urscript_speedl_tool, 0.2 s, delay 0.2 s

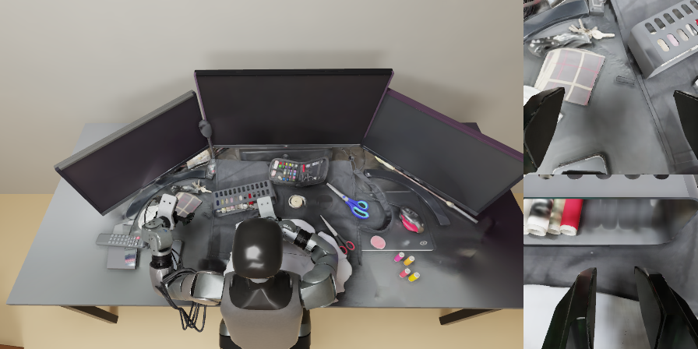R 1 1056 529, -13 66 74, 98 -4 21, 25. L -291 959 485, 29 63 72, 94 -4 -34, 82. Camera 1130, -1 83 55, 100 1 0

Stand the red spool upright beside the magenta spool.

speedl(in_tool([-0.013, -0.044, 0.021, -0.10, 0.10, 0.10]), a=5) # right
rq_move(181) # right
speedl(in_tool([0.000, 0.000, 0.000, 0.00, 0.00, 0.00]), a=5) # left
rq_move(0) # left
